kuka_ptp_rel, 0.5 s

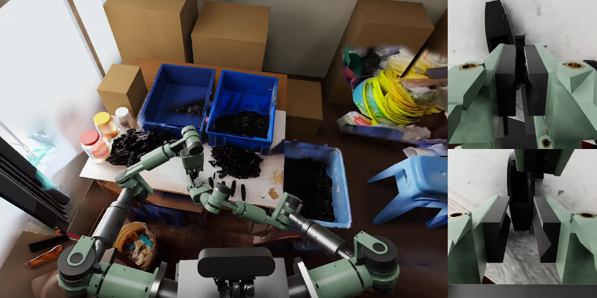R joints 154 -111 -131 -75 3 91 47, 472 142 21, 66 27 -70, 37 -93 0, 18. L joints 16 87 -41 -72 -63 110 -84, 512 144 47, 0 0 -100, 23 -97 0, 6. Camera -117 36 1188, 56 -3 -83, -2 -100 1

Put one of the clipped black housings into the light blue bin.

R: GRIP(13.3)
L: PTP_REL {A1 1.45, A2 -0.61, A3 -1.43, A4 -2.32, A5 0.90, A6 1.36, A7 -7.78}
L: GRIP(0.8)
